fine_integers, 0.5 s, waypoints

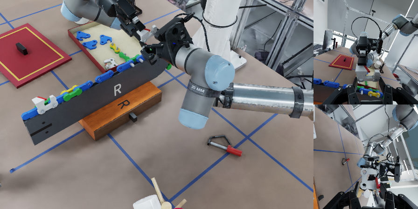R 437 36 355, -8 95 -29, 30 30 91, 63. L 414 52 337, -12 -95 -28, -95 2 31, 64. Camera 936 621 904, -47 -46 -75, -75 66 7
43707,3620,35542,-2852,-23300,-17062,6302,41439,5245,33729,14976,-12091,7669,6398

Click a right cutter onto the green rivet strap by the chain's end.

43781,-688,38062,-2856,-23290,-17083,5895,41438,5249,33726,14987,-12083,7676,2380
